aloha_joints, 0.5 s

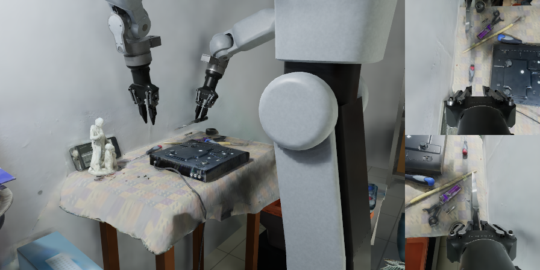R joints -5 45 -56 59 11 0 -54, 564 -291 60, 14 34 -93, 99 3 16, 19. L joints -31 -72 109 -83 -78 28 20, 498 25 120, 8 -24 -97, -99 -11 -5, 27. Camera -238 682 352, 60 -75 -27, -78 -63 0
[-0.544, -1.257, 1.903, -1.451, -1.361, 0.481, 0.347, 0.27, -0.086, 0.791, -0.984, 1.038, 0.185, 0.000, -0.946, 0.19]

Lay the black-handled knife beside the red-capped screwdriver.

[-0.659, -1.019, 1.967, -1.736, -1.524, 0.468, 0.114, 0.28, -0.092, 0.871, -0.984, 1.143, 0.185, -0.168, -0.901, 0.05]
